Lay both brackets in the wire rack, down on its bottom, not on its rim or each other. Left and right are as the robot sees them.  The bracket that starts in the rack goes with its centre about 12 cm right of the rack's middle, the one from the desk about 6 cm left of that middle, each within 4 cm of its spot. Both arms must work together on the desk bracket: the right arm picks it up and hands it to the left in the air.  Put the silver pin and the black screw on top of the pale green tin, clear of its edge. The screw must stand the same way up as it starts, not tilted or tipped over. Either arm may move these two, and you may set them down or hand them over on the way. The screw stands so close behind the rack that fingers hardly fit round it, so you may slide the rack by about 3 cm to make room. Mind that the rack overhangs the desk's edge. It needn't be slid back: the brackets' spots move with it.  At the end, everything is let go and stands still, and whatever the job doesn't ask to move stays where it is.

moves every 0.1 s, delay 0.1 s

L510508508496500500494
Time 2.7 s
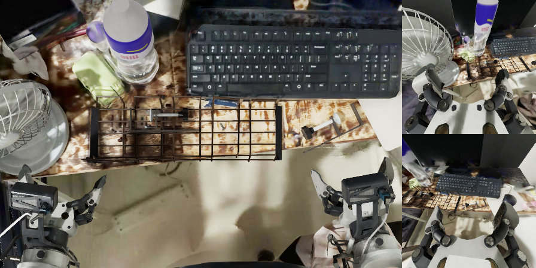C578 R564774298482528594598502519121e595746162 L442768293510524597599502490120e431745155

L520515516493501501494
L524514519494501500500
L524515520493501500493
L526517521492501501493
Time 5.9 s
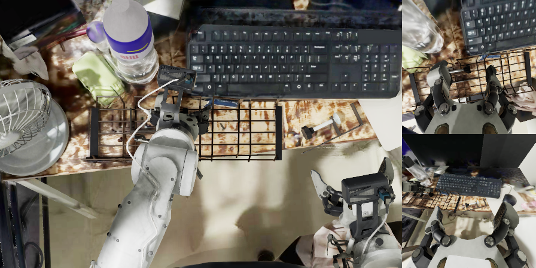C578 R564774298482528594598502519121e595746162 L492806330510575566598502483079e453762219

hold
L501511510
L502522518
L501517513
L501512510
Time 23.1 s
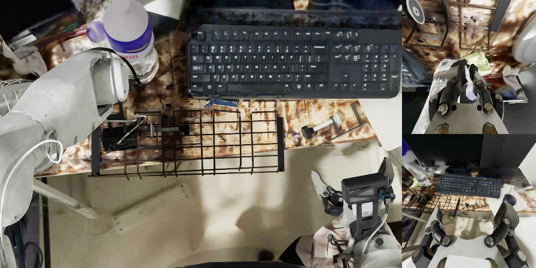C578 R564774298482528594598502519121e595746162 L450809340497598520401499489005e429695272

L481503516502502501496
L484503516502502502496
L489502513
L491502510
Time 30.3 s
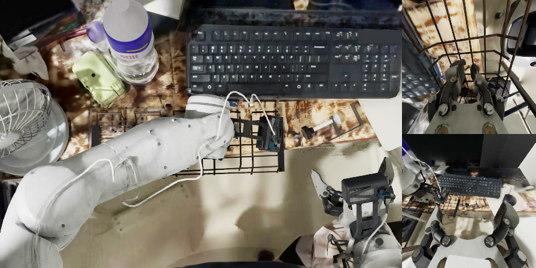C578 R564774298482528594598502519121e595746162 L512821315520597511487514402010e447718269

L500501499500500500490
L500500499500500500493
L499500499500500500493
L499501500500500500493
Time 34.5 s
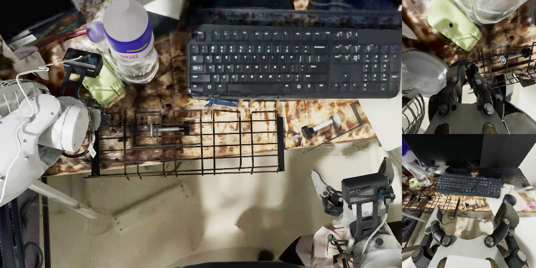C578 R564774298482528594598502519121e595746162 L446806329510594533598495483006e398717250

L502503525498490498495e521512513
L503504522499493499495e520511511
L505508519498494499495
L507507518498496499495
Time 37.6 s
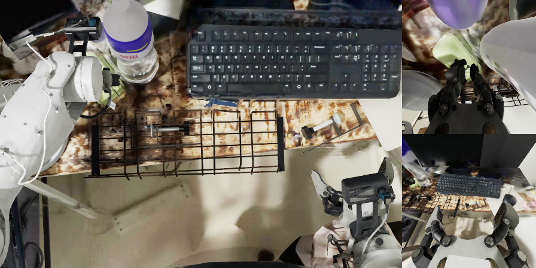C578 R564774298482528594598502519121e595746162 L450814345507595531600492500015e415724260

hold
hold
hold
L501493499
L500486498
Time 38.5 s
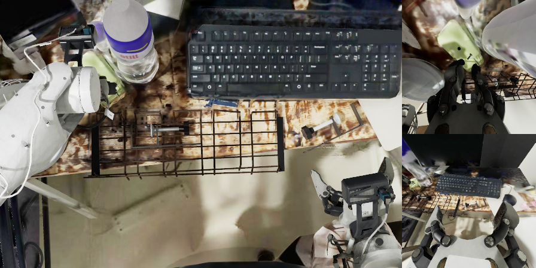C578 R564774298482528594598502519121e595746162 L448808336504595532600495504015e406722254

L507495471503499501500
L512498473503499502500e489508484
L518500472502499503500
L521501474501500501500
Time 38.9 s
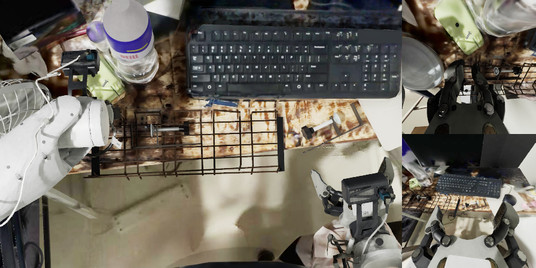C578 R564774298482528594598502519121e595746162 L452807326500593536600498506015e400723249

L519502479502500501509
L517503482502500502509
L518504483501500502506
L516503487
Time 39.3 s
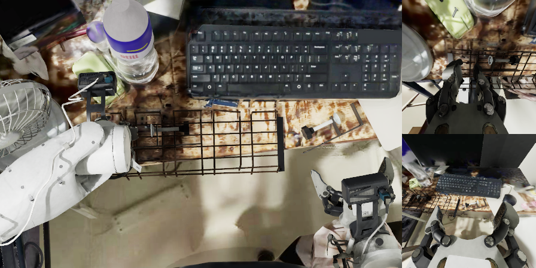C578 R564774298482528594598502519121e595746162 L459807317498593537600499506023e400727247

L513502490501500501500
L508505495e508524487
L507508497e508518491
L504508499
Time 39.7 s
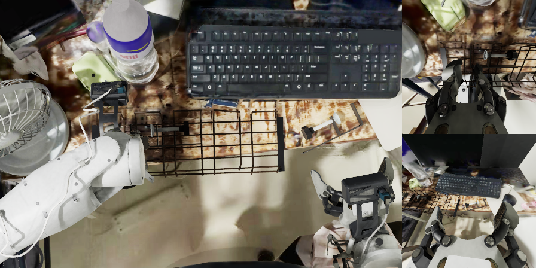C578 R564774298482528594598502519121e595746162 L463809314497592539600501506023e403733244

L501507501
L502507502
L503507501501500501500
L502504501
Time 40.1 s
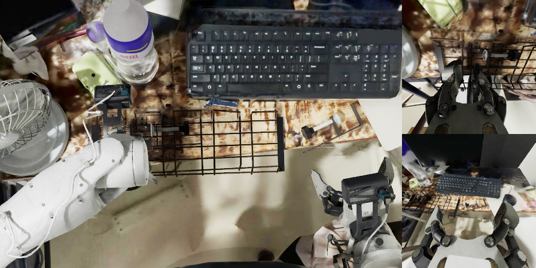C578 R564774298482528594598502519121e595746162 L465812314497592538600501506023e405736244

L501502501e503507495
Le501506495
hold
hold
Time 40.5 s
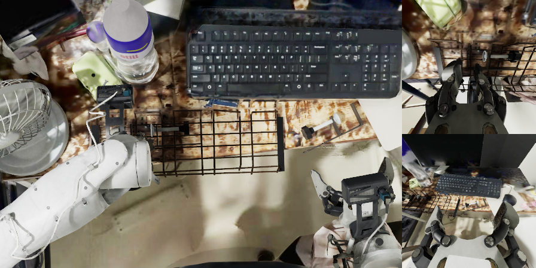C578 R564774298482528594598502519121e595746162 L465813314496592539600502506023e406737243

hold
L499508505501502500500
L499515509501503500500
L498513507
L498510505
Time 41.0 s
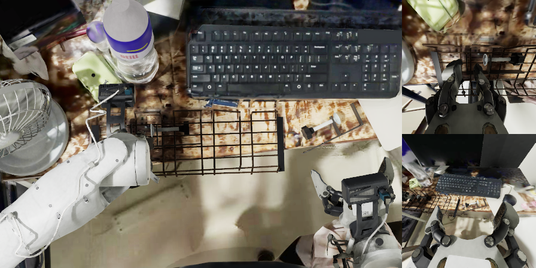C578 R564774298482528594598502519121e595746162 L465816316497592539600501504023e407739243

L499510505e507510495
L499507503e506509494
L500503500
hold
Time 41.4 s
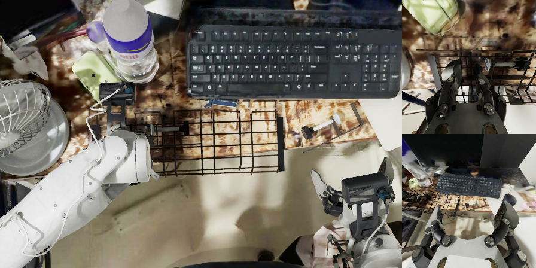C578 R564774298482528594598502519121e595746162 L464820317497592540600501504023e410741242

L500500500500501500477
L500500500500501500477
L499500500500500500488
hold
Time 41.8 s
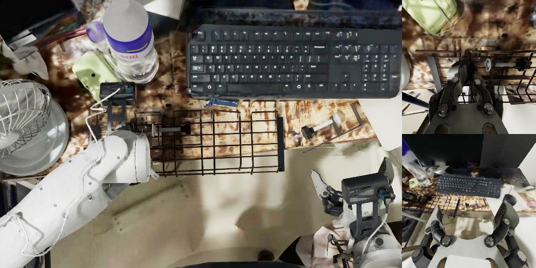C578 R564774298482528594598502519121e595746162 L465819318498592540600501503003e410741242

hold
hold
L499490500
L499480500
L500484502
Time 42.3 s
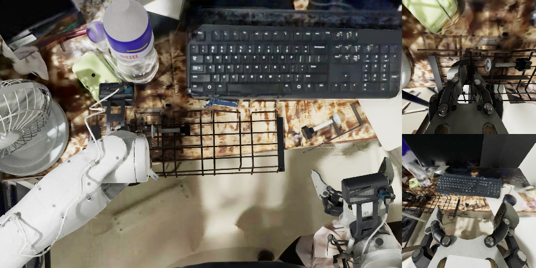C578 R564774298482528594598502519121e595746162 L464816317498592538600501504003e409741242

L501493503
hold
hold
R499505501498495495493 L509489501
R497509503497489489493 L519480502
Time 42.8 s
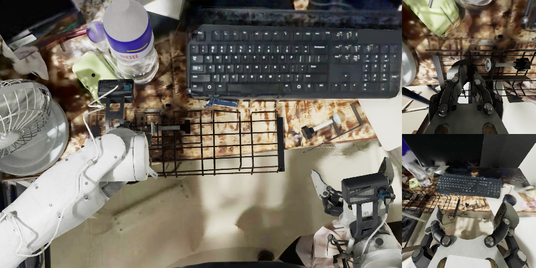C578 R564775297481529594598501520120e596746163 L465815317497592539600501504003e409739243

R499509504497489488488 L533483505
R500507504497491490492 L538491505
R499507503498491491495 L539497503500501501498e533516507
R500504502499495495500 L523498503e524516499
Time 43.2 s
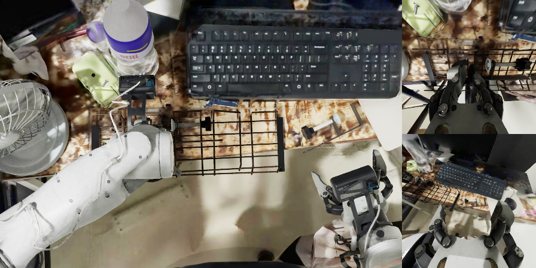C578 R563778298472537589593488534107e603745168 L477809318497592540600502503003e415739248

R500505502498495495492 L525500501
R499506502498493493493 L529500503
R499506504498492491495 L539497504501500501498e539513503
R500504503499495494500 L527498502e529511499
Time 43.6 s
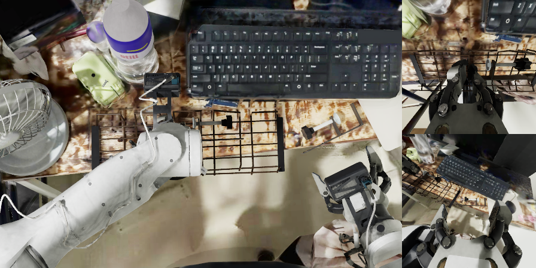C578 R562781299468543584588482543100e608744172 L488809319496591540600504503003e426744248

R499505503498493493492 L526506499
R498510502496489489493 L528511502
R499505503498492492500 L522507501
R499506504498492492492 L514513501e523510492
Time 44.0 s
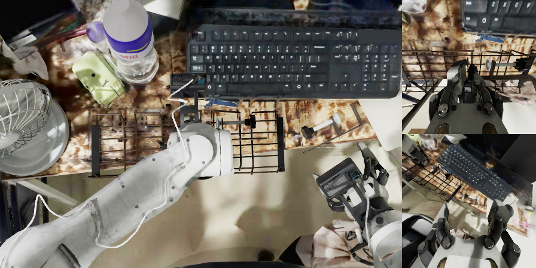C578 R562783300464550579580474554093e614743178 L499811319496592540600503503003e438747248

R497510503497489489492 L510522502e526513486
R498511504496487487488 L510521497
R497511504496486487492 L503513498
R498510505497487487488 L500504501
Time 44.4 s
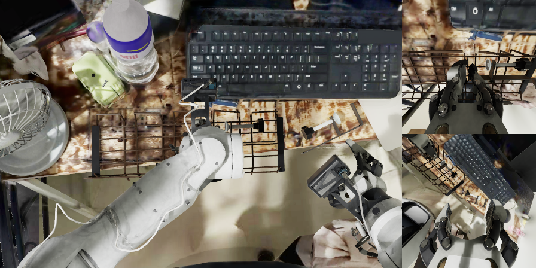C578 R561787300460560569565466568081e619741186 L502818319495592540600504503003e445751244

R498510505497487487492 Le509506492
R498510505496487487488 L502500500500500500522e511506491
R498509506496487487492 L502502498499499499523
R498509506497487487488 L501490495499500500516
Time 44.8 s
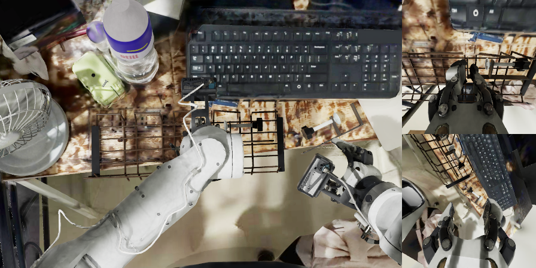C578 R560792302460572557544461581067e624740198 L502818320495591540600504503014e447752242

R498509506497487487491 L501479492
R498509506497488487488 L498471489e490504493
R498509507497488487492 L493469485e486507489
R498505505498492493495 L496482487
